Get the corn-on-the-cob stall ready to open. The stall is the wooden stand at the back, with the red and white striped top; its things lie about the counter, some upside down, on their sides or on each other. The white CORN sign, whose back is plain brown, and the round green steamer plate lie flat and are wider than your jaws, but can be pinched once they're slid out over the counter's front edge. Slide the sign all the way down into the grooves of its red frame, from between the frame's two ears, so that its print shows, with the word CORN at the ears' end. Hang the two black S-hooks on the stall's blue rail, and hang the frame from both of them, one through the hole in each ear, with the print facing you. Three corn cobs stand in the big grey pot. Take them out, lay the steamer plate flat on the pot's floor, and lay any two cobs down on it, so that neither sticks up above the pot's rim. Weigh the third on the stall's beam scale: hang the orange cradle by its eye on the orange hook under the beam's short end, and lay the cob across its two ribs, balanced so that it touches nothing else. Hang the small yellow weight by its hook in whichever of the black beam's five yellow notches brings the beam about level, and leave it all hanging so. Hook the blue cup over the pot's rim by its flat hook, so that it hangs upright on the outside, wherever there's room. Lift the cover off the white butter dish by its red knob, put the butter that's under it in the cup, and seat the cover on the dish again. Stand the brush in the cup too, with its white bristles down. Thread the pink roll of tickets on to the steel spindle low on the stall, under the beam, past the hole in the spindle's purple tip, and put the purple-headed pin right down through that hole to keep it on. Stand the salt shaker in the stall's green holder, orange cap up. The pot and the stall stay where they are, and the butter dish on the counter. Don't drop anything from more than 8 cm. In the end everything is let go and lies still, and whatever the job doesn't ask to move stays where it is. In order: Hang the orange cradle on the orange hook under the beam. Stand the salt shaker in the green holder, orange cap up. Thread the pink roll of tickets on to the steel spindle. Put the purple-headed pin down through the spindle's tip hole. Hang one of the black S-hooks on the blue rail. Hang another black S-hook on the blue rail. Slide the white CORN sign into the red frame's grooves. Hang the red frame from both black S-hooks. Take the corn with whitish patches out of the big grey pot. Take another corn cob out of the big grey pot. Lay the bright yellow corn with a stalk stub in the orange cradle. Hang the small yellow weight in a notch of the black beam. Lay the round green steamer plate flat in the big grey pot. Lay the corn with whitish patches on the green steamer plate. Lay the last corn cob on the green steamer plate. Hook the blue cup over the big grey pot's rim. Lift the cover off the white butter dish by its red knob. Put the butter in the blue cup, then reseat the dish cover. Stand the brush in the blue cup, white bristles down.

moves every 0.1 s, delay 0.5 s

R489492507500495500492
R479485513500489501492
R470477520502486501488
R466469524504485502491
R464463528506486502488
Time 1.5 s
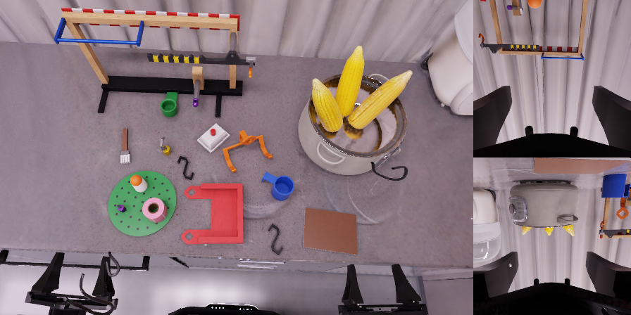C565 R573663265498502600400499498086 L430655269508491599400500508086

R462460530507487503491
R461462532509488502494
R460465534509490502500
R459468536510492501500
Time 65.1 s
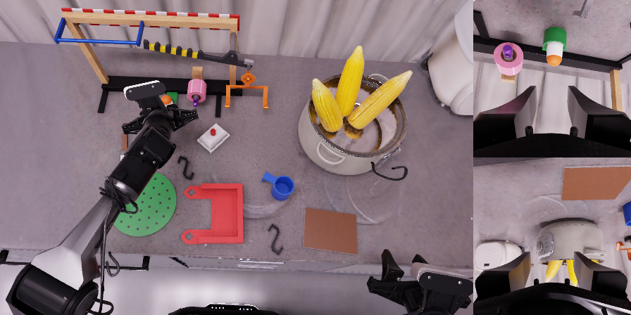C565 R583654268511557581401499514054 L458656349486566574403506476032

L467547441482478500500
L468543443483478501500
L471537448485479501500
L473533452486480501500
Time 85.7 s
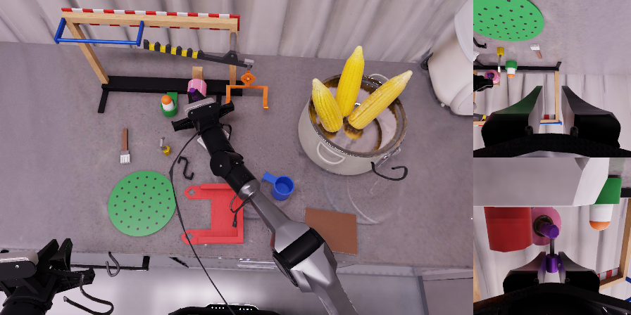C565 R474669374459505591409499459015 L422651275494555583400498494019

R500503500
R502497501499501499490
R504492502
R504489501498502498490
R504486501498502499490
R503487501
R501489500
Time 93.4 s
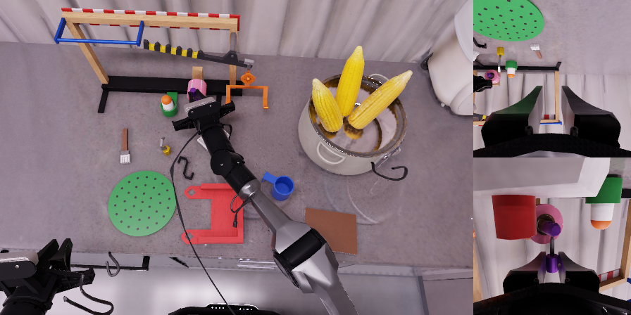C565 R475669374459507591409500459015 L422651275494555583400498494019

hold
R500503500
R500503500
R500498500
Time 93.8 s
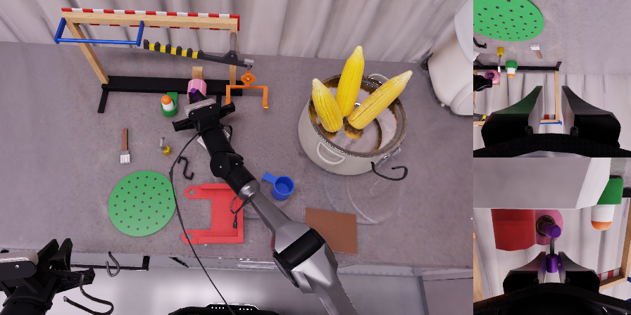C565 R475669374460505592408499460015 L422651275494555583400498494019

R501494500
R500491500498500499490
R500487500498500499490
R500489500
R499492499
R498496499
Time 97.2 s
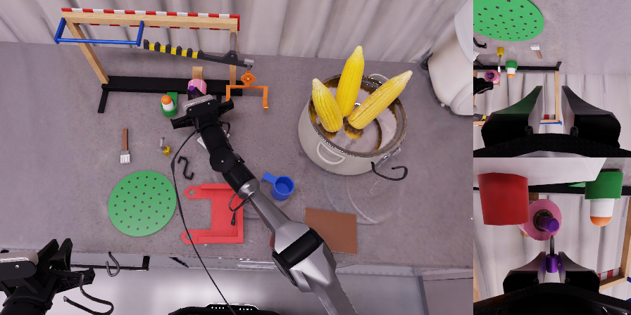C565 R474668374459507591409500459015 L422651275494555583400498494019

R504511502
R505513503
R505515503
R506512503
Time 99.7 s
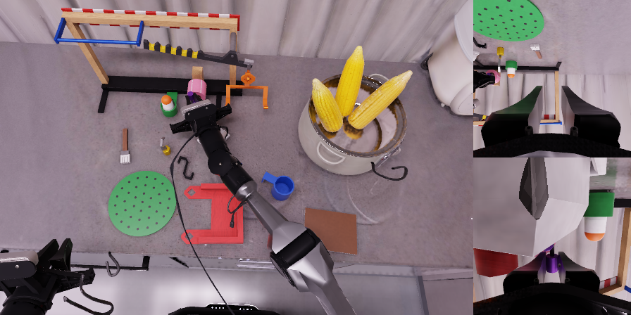C565 R472673374459510591409499459015 L422651275494555583400498494019

R491489494501496500490
R489492493501495500490
R490495494500496500490
R492498495500497501490
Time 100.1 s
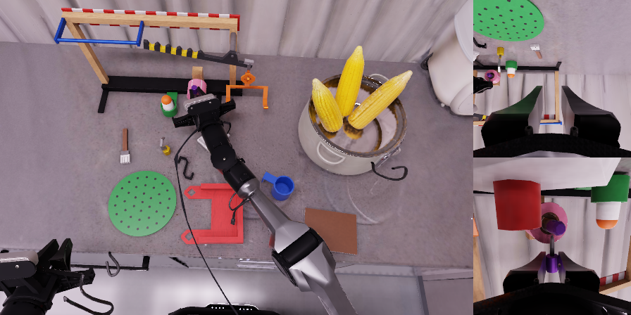C565 R476668376463509592407500463015 L422651275494555583400498494019

R494499497
R497499498
hold
hold
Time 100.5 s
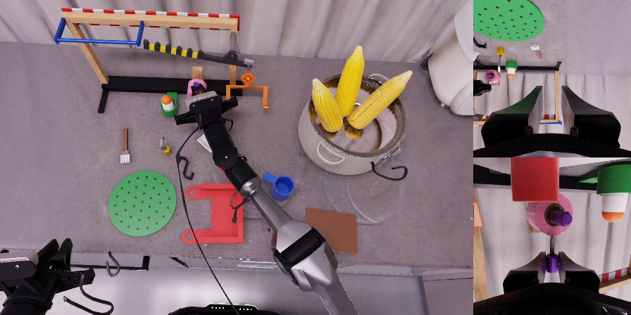C565 R477666376462507592408500462015 L422651275494555583400498494019

hold
hold
hold
R500504500
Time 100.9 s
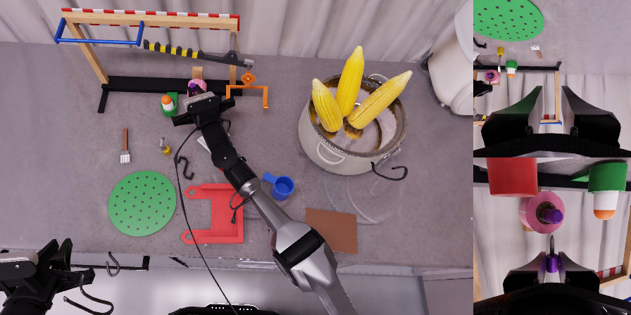C565 R475665375460507591408500460015 L422651275494555583400498494019

R500507500
R499508500
R499507500
R500507500
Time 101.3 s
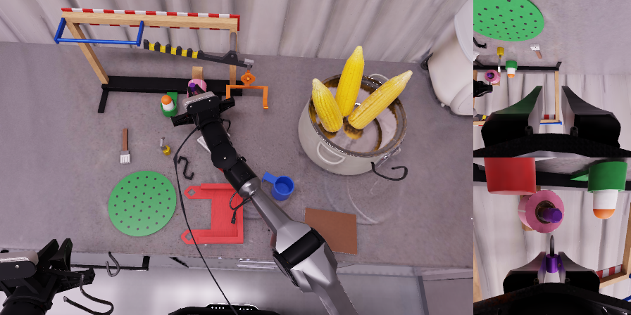C565 R475665375460507591408500460015 L422651275494555583400498494019

R501507500
R501507501
R502504501
R502503502
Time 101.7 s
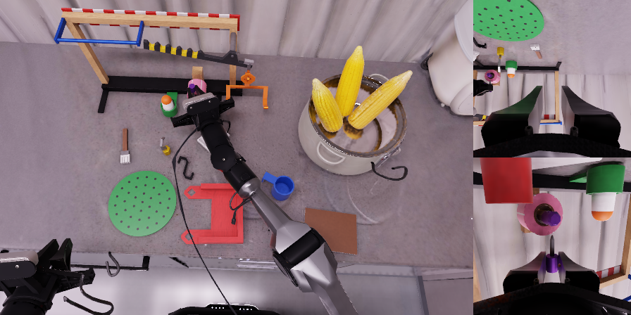C565 R474666374459507591409499459015 L422651275494555583400498494019

R502503502
R502503502
R502505502
R502507502
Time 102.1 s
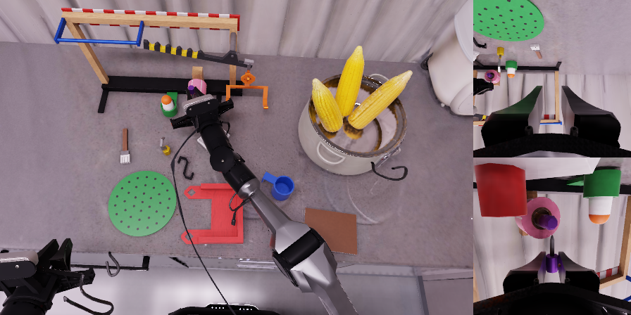C565 R474667374459507591409499459015 L422651275494555583400498494019

R501508501
R501509501
R501511501
R501513501
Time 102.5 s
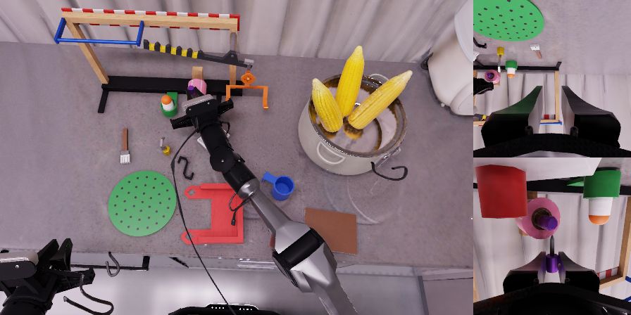C565 R474667374459507591409500459015 L422651275494555583400498494019

R503513502
R503512502
R504512503
R505512503
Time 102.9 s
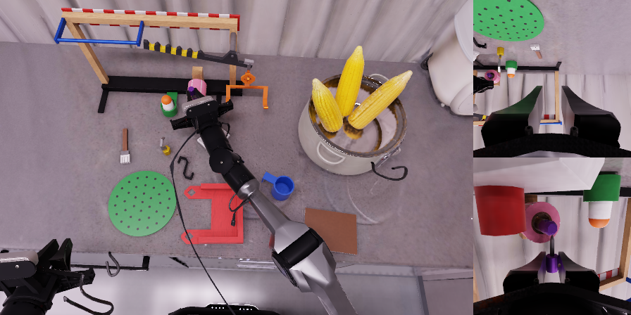C565 R473669374459507591409499459015 L422651275494555583400498494019

R506510503501503500490
R506506503501503500490
R506502504501503500490
R506502504501503500490
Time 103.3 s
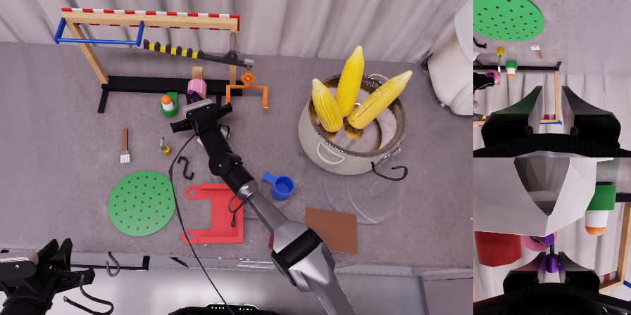C565 R473671374458507590409499458015 L422651275494555583400498494019

R506502504501503500490
R507502504
R506502503
R506502504
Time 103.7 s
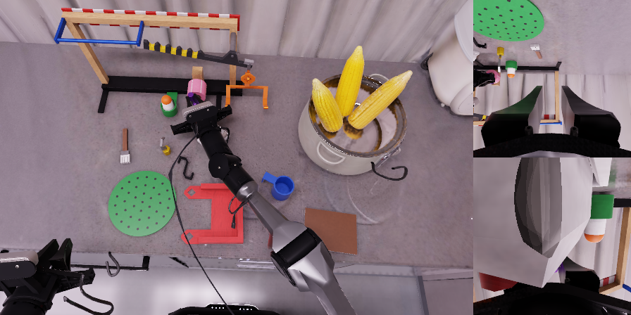C565 R472674373458508590409499458015 L422651275494555583400498494019

R506502503
R505502503
R500500500500500500490
hold
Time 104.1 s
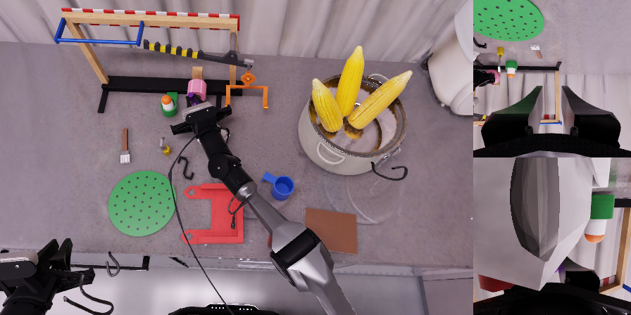C565 R472674373459507591409500458015 L422651275494555583400498494019

hold
hold
R502494501
R503488501500501500490
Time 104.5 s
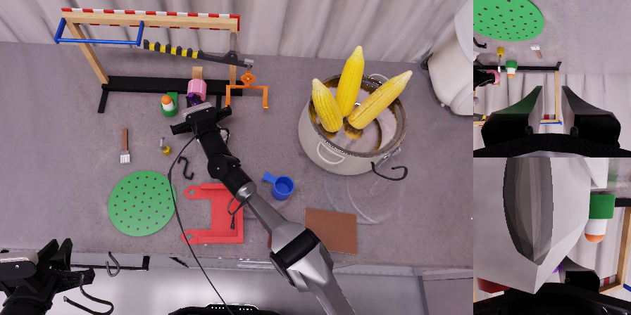C565 R473674373459507591409500459015 L422651275494555583400498494019

R504483502
R505478502
R505473502
R504468502
R504469502
R504471502
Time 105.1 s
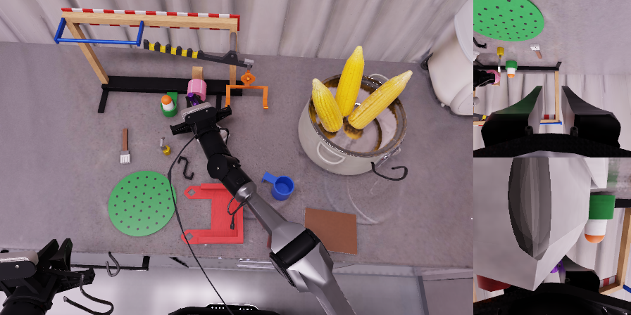C565 R472674373460508591408500460015 L422651275494555583400498494019

R504476501
R502481500
R497486497501496501490
R490489494501495500490
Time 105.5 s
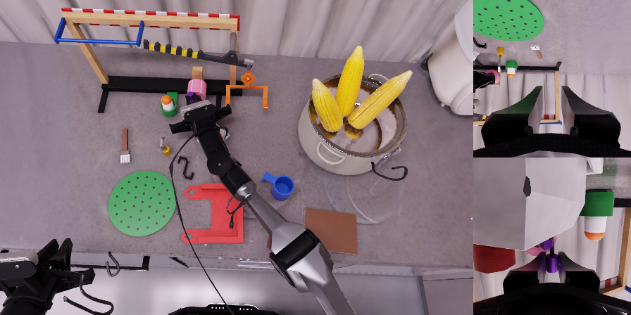C565 R473671373460510591408499460015 L422651275494555583400498494019

R488491493500495500490
R490495494500496499490
R492496495500497500490
R494497496
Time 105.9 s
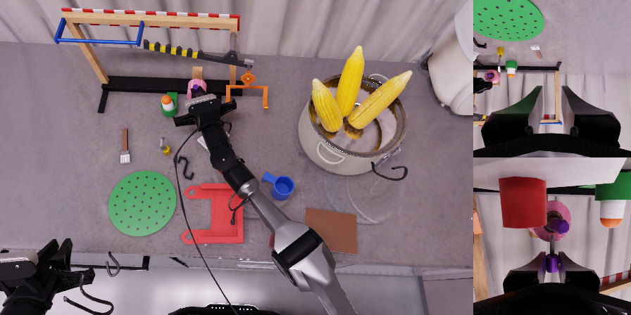C565 R477668376464508593407500464015 L422651275494555583400498494019

R496498498
R498499499
hold
hold
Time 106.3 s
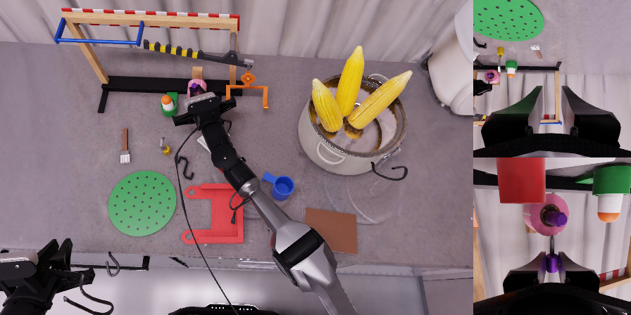C565 R476666375462508592408500462015 L422651275494555583400498494019

hold
R501504500
R502507500
R502507500
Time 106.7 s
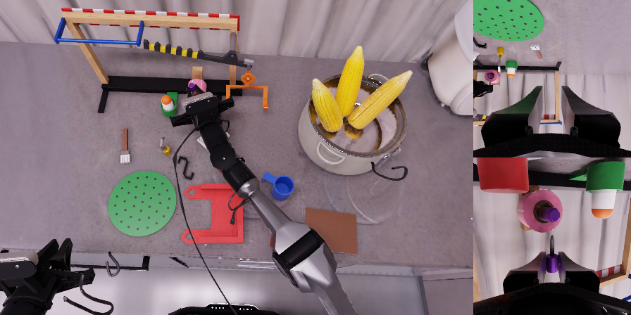C565 R474665374460507591408500460015 L422651275494555583400498494019

R503507501
R505506501
R506504502
R506503502
R507502503
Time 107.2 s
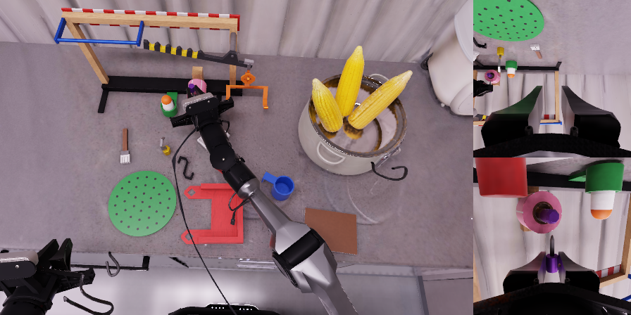C565 R474666374460507591409499460015 L422651275494555583400498494019

R507501504
R507501504
R508500504
R507500504
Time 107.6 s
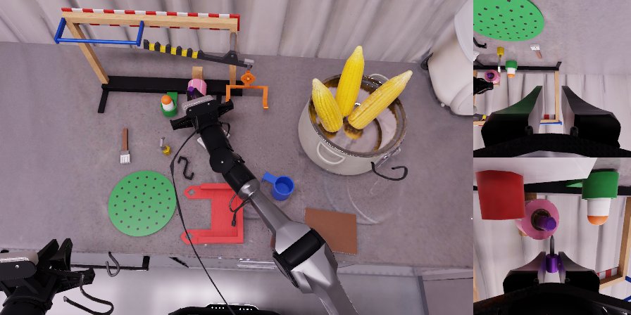C565 R473667373458508591409499458015 L422651275494555583400498494019

R507500504
R505502503
R503505502
R501507501
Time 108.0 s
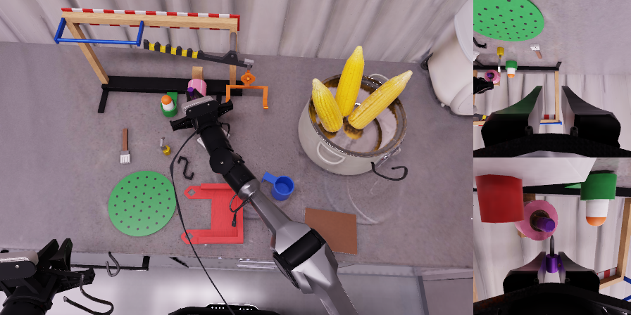C565 R473668373458508590409499458015 L422651275494555583400498494019

R500509501
R500511501
R500513501
R500515501
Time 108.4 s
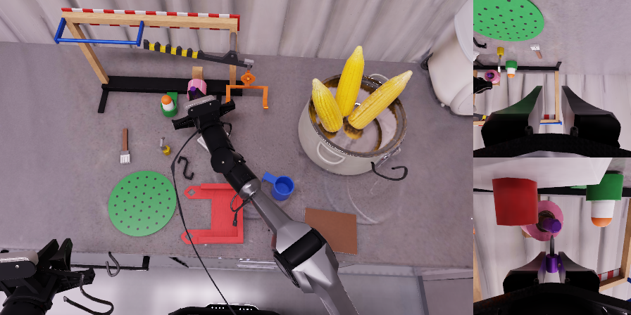C565 R475668374459508591409500459015 L422651275494555583400498494019

R501516501
R501516501
R501519501500501500490
R500500500500500500490
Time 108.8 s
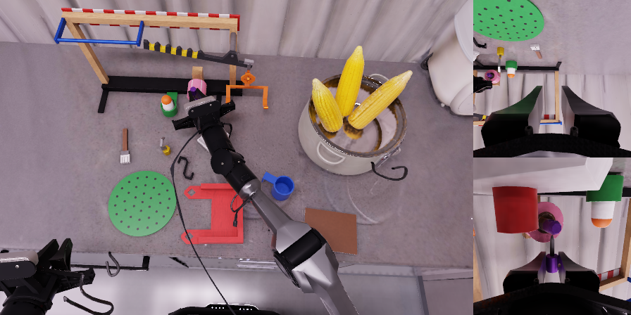C565 R475668374459507591409500459015 L422651275494555583400498494019

hold
R500503500
R500502500
R500502500
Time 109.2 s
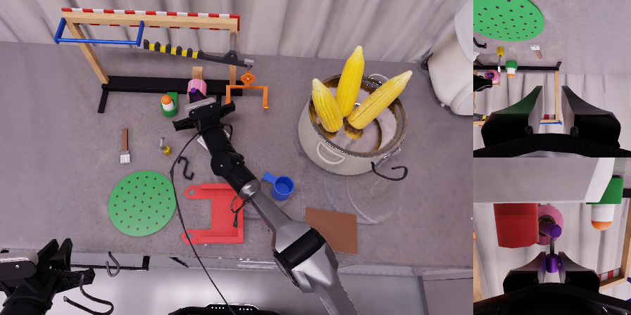C565 R475669374459506591409499459015 L422651275494555583400498494019

R501498501
R502494501
R502490501
R501486501499501500490
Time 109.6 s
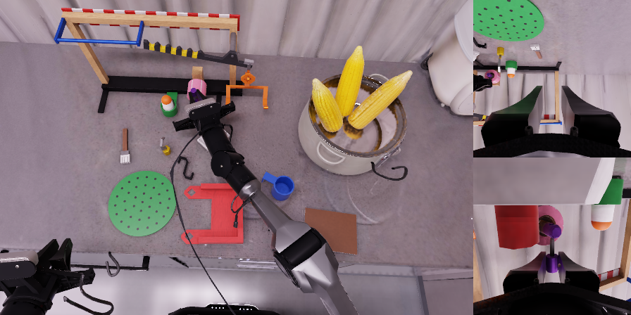C565 R475669374459506591409500459015 L422651275494555583400498494019

R500487501
R499490500
R498495499
R497497498
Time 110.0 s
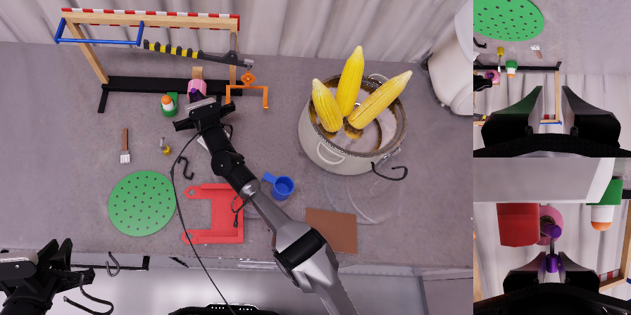C565 R475669374459507591409500459015 L422651275494555583400498494019

R497497498
R497497498
R497497498
R497498498
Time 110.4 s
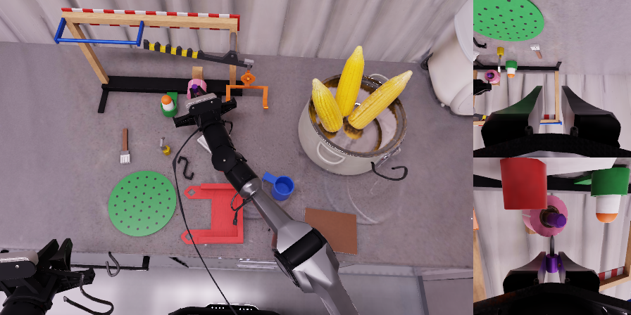C565 R476666375461507592408499461015 L422651275494555583400498494019

R497499498
R498500498
R498500499
R498501499
R499502499
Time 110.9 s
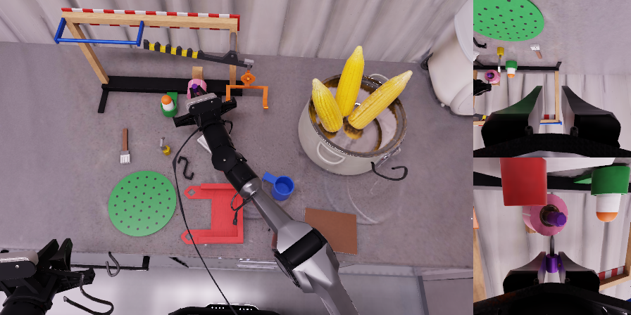C565 R476666375461507592408499461015 L422651275494555583400498494019

R499502500
hold
hold
R498504499
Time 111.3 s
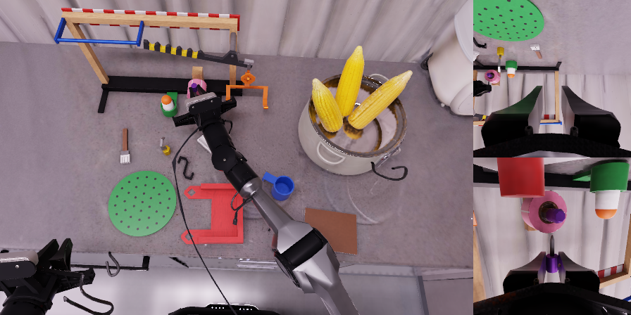C565 R476665374460507591408499460015 L422651275494555583400498494019

R497506498
R498506499
R499507500
R499509500
R499510500
R500509501
R502508501
R503506502
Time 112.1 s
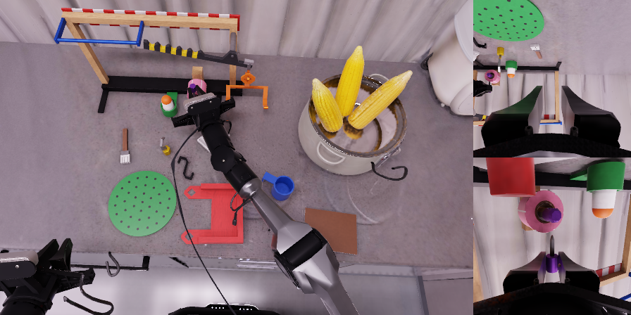C565 R475665374459506591409499459015 L422651275494555583400498494019

R504505502
R504505503
R503505502
R502504502
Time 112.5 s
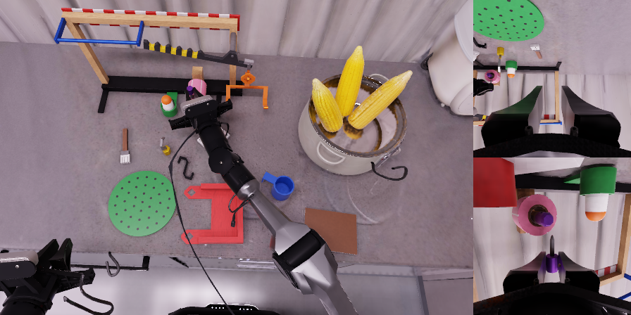C565 R473666373458507591409499458015 L422651275494555583400498494019

R501505501
R501506501
R500507500
R500508500
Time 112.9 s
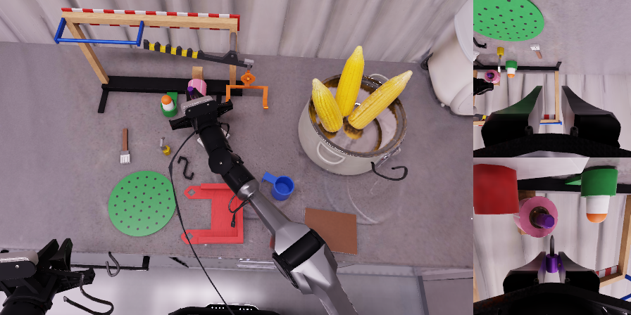C565 R473667373459507591409499459015 L422651275494555583400498494019

R500509501
R500509501
R501509501
R502511501
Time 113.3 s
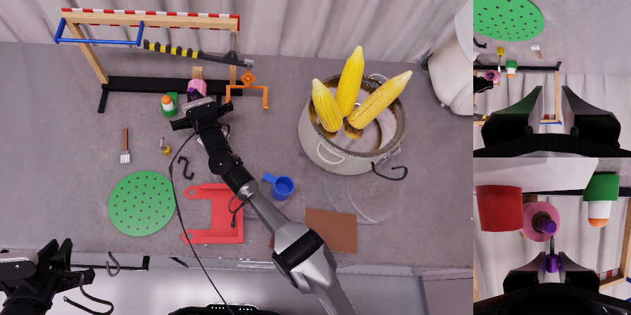C565 R474669373460507591408499460015 L422651275494555583400498494019

R502513502
R503514503
R504509503
R505503503
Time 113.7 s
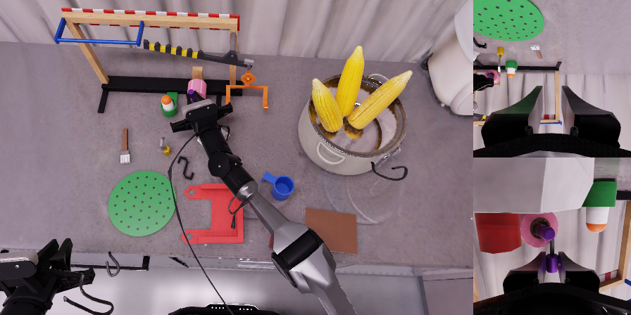C565 R473670373459507591409499459015 L422651275494555583400498494019

R505502503
R505502503
R505503503
R505502503
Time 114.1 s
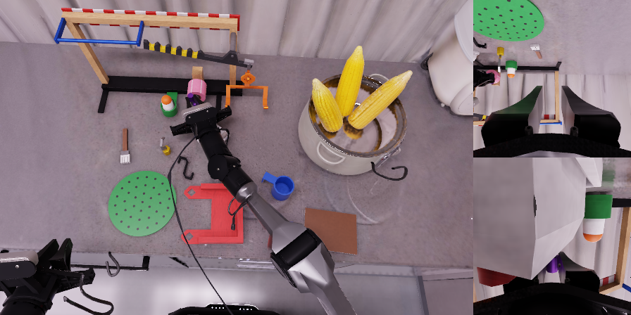C565 R472674373459508591409500458015 L422651275494555583400498494019

R504502503
R504502502
R504502502
R504502502
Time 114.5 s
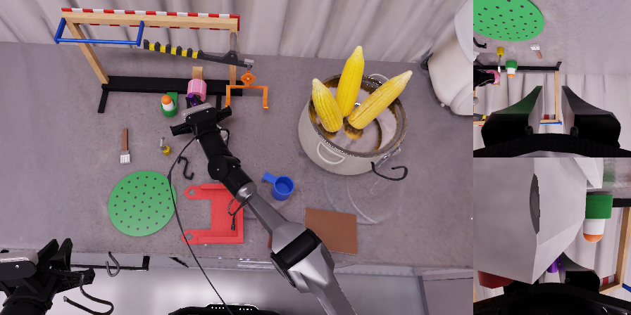C565 R472674373459507591409499459015 L422651275494555583400498494019

R500500500
hold
hold
hold
hold
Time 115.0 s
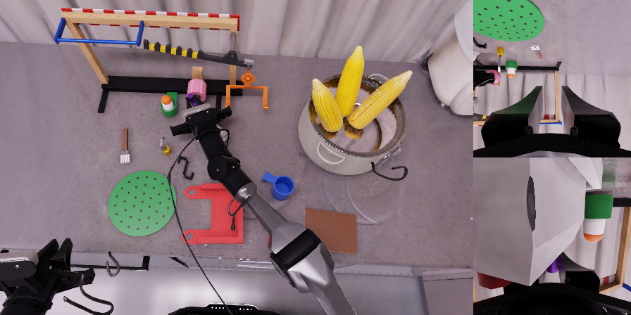C565 R473674373459507591409499459015 L422651275494555583400498494019

R500493500
R500487500
R499482500500499500490
R499477499
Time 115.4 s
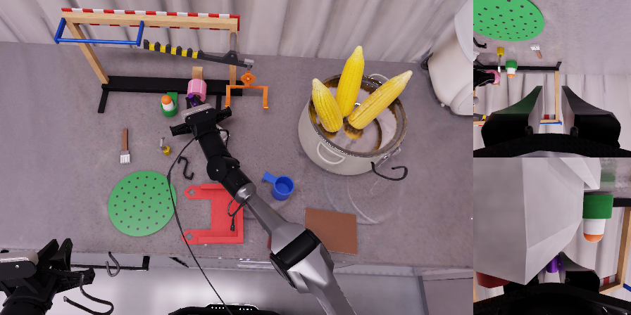C565 R472674373460507591409500460015 L422651275494555583400498494019

R501476499
R503476499
R505476500503498501490
R508477500503499501490
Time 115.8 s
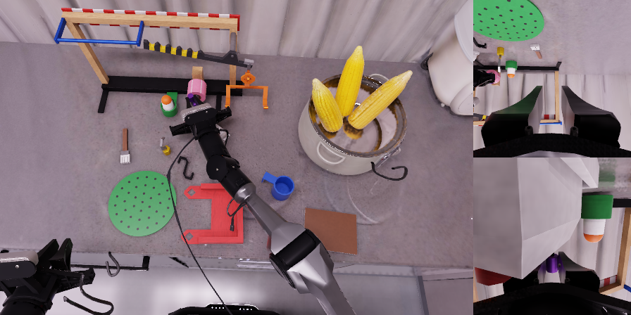C565 R472674373460508591408499460015 L422651275494555583400498494019

R510479501
R509482502
R507485502
R503489501
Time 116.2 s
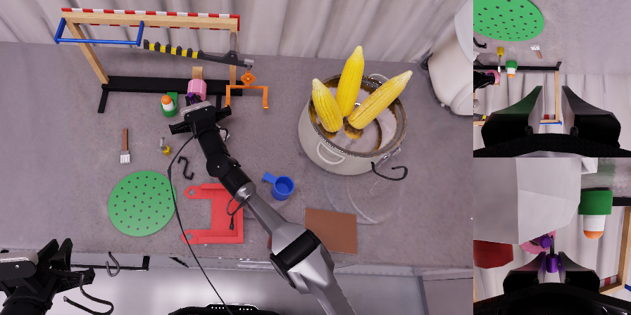C565 R472672372460509591408499460015 L422651275494555583400498494019

R498489497
R494488495
R494488495
R494489496
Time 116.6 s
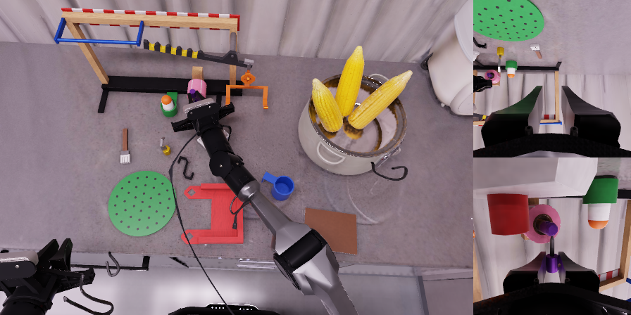C565 R476669373461508592408499461015 L422651275494555583400498494019

R494492496
R495495496
R495497497
R497499498
